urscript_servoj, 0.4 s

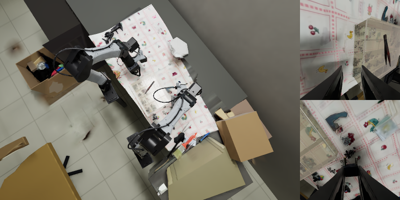R joints 18 107 83 -60 -7 -41, 344 -95 86, 5 14 -99, 86 -51 -3, 28. L joints 15 78 40 -48 33 9, 226 197 60, 19 -51 -84, 2 -85 52, 37. Camera 119 -153 1016, 9 16 -98, 87 -50 0
servoj([0.3226, 1.8716, 1.4456, -1.0527, -0.1176, -0.7073]) # right
rq_move(183) # right
servoj([0.2636, 1.3635, 0.7009, -0.8449, 0.5716, 0.1652]) # left
rq_move(159) # left

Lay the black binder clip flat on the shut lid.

servoj([0.6482, 1.6353, 1.1964, -0.9974, -0.1057, -0.5488]) # right
rq_move(188) # right
rq_move(161) # left
